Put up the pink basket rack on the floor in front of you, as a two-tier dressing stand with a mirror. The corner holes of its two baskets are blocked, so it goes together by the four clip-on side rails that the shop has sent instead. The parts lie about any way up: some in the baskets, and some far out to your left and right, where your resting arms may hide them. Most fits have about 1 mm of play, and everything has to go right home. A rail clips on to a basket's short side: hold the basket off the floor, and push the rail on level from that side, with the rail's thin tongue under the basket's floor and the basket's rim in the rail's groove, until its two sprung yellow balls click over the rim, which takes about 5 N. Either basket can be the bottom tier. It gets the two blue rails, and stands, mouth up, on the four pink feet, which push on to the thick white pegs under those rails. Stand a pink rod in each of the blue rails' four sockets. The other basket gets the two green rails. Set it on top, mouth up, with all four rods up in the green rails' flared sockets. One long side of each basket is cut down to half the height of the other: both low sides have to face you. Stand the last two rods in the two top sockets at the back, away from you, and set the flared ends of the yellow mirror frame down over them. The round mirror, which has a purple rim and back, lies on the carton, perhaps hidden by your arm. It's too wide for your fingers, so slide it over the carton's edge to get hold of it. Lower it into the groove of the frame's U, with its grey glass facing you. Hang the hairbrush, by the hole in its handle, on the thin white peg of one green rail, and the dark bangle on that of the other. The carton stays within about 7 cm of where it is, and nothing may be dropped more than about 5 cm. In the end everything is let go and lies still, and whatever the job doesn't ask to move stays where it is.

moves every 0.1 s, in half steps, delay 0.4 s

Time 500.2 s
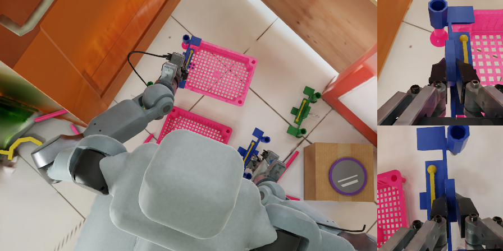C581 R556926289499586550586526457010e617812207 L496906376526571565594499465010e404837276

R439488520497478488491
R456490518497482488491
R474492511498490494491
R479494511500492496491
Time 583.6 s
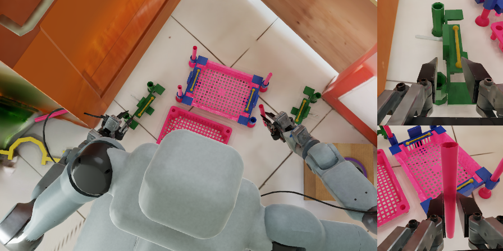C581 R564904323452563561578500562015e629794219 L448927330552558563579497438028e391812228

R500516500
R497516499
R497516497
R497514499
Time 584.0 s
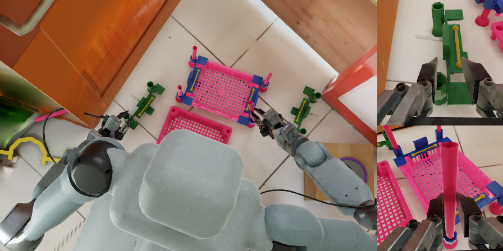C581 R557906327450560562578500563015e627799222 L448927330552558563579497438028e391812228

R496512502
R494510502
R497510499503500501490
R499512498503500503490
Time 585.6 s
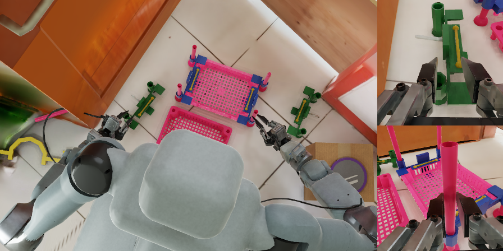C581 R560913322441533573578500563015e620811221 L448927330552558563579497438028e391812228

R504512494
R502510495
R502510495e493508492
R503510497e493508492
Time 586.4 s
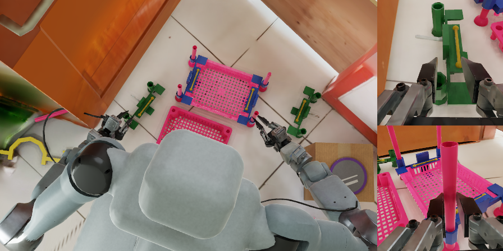C581 R560915322441531574578500563015e618814219 L448927330552558563579496438028e391812228

R502510495
R502510495
R504510494
R504510494
R504510494
R504510494
R501506497
R500500500500500500490
R500502500500500500514
R499502498500500500514
R499502498500500500512
hold
R498498501
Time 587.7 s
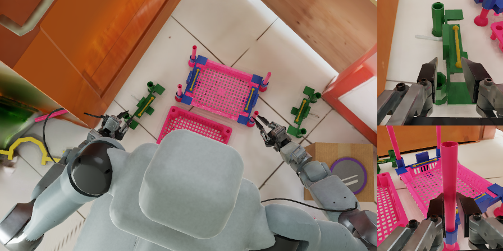C581 R560915322441531574578500563016e618815219 L448927330552558563579497438028e391812228

R496496502
R496496502
R496496502 L511516517501498497500
R496496502 L521528530
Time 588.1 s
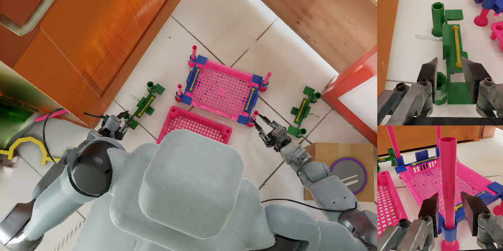C581 R561916322441532574578500562028e617815219 L448927330552558563579496439028e392814229

R496496502e491508484 L527528534
R496496502e490510480 L518520523
R498496501 L516518517
R498496501 L514516514
R496498500 L514514514
R496498500 L511512511
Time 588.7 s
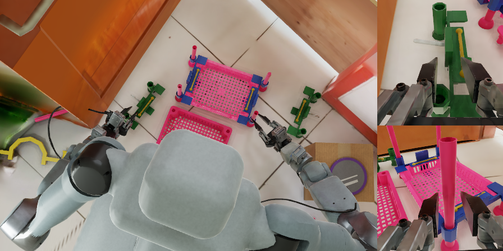C581 R560916322441532574578500562028e617816218 L451931335552557563579496439028e394818231

R496498500e490508487 L510512509
R496498502e489510483 L509510507
R498496501 L510510509
R498496501 L510510509
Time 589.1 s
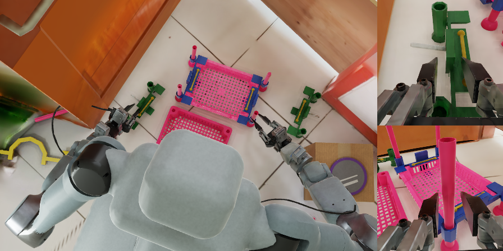C581 R561916322441532574578500562028e616817216 L453933338552557563579496439028e396821233

L507506508
L505504502502500499473
L502502499502500499473
L502504499499500498483
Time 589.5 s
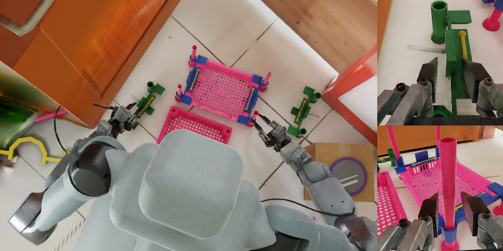C581 R560916322441532574578500562028e615818215 L455935340552557563579496439028e397823235

L502502499499500498492
L502502499500500500492
L501502497500500500492
hold
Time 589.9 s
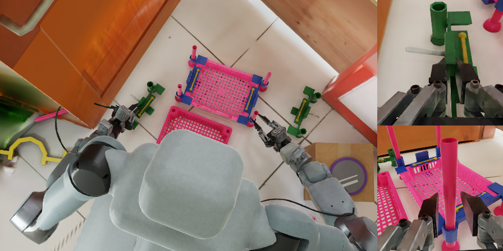C581 R560916322441532574578500562028e615818215 L455935340552557564579496439010e397824235

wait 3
R520490479
R537480457
R538484444494506500500
R520488442486512503500
R486502456478518505505
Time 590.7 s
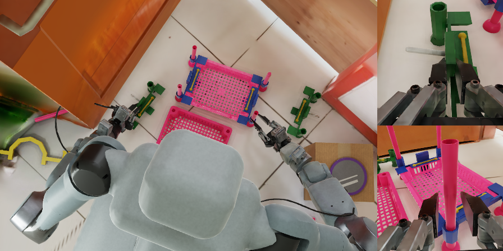C581 R561914321440531574578500563028e616816213 L455935340552556564579496439010e397824235

R466514470474522506505e495486461
R450514477475522508500e489498468 L509474496
R459514480476524505500 L517444493
R472504490484514504500 L514444498
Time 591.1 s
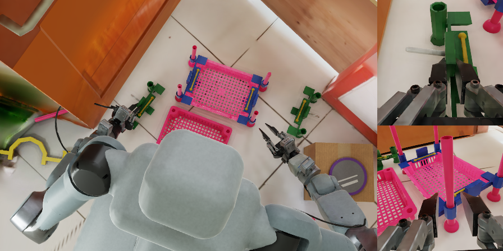C581 R568914310447539576583505555029e619809206 L455935340552556564579496439010e397823235

R471504488485512506500 L519440520504496500492
R477514486482516503500 L526436526503492501492
R472512483483516505500 L535430527504494498492
R470510484483516505500 L535432533504494498492
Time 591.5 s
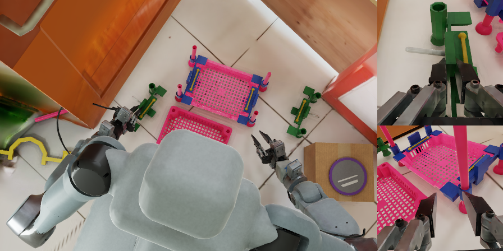C581 R559917306456549575589517542032e618807201 L458929338552557563579495439010e396821232

R472512483482516503500 L534436540503492501492
R468512485483516505500 L540432544504492500492
R467512483483516505500 L542430545506492500492
R469514482483516505500 L542428545506492500492
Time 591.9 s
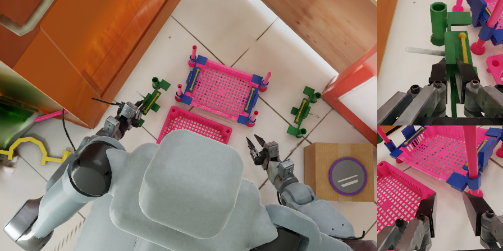C581 R556920303464558573593523528032e617808200 L463920341548559565582496443010e396819229

R470512484483516505500 L543430543504492498492
R470514484481516506500 L541430544504492498492
R471512486481516506500 L542430545504492500492
R473512487482516503500 L541430544504492500492
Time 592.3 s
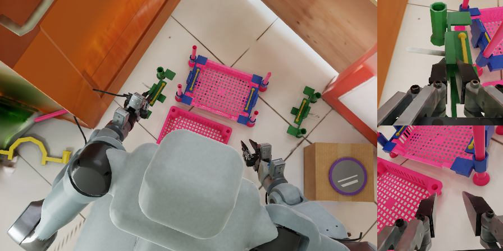C581 R551922300471566569595528514032e615810199 L470909348543559568586497448010e399820228

R473512487482516503500 L543428543506490498492
R471512486483516505500 L541430544506490498492
R473512487482516503500 L543432541504492500492e518530529
R475512486484516502500 L539432542504492500492e511530539
